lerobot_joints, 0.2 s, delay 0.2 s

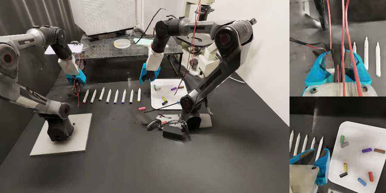R joints 38 66 -49 1 55 166, 225 -107 91, 29 21 -94, 3 -98 -21, 28. L joints -13 60 -42 5 53 121, 256 233 83, 42 -3 -91, -8 -100 0, 29. Camera -499 -22 569, 78 -8 -62, -11 -99 -1
{"right_j1.pos": 37.5, "right_j2.pos": 66.5, "right_j3.pos": -48.5, "right_j4.pos": 0.6, "right_j5.pos": 54.7, "right_j6.pos": 165.5, "right_grip.pos": 20, "left_j1.pos": -13.1, "left_j2.pos": 60.0, "left_j3.pos": -42.0, "left_j4.pos": 4.7, "left_j5.pos": 52.8, "left_j6.pos": 120.7, "left_grip.pos": 21}

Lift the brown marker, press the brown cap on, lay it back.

{"right_j1.pos": 38.1, "right_j2.pos": 68.0, "right_j3.pos": -48.2, "right_j4.pos": 1.0, "right_j5.pos": 54.6, "right_j6.pos": 165.5, "right_grip.pos": 20, "left_j1.pos": -13.6, "left_j2.pos": 62.4, "left_j3.pos": -41.6, "left_j4.pos": 4.9, "left_j5.pos": 52.2, "left_j6.pos": 119.5, "left_grip.pos": 20}
